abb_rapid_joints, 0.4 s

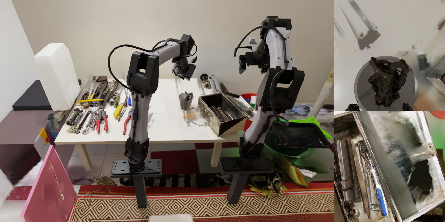R joints -14 78 99 -85 -5 -11, 275 -280 297, 45 -1 -89, -3 -100 0, 94. L joints -31 106 101 -54 -1 -1, 401 -10 197, 44 -26 -86, -51 -86 -1, 29. Camera -541 120 730, 78 -2 -62, -3 -100 0
T_ROB_R: MoveAbsJ [-14.0,77.9,99.0,-84.8,-5.2,-11.4], vmax, fine, tool0;
T_ROB_R: g_MoveTo 94.0;
T_ROB_L: MoveAbsJ [-31.4,105.8,101.1,-54.1,-0.6,-0.7], vmax, fine, tool0;
T_ROB_L: g_MoveTo 29.0;

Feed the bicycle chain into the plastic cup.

T_ROB_L: MoveAbsJ [-31.5,107.5,101.3,-58.2,-0.1,-1.3], vmax, fine, tool0;
T_ROB_L: g_MoveTo 29.8;
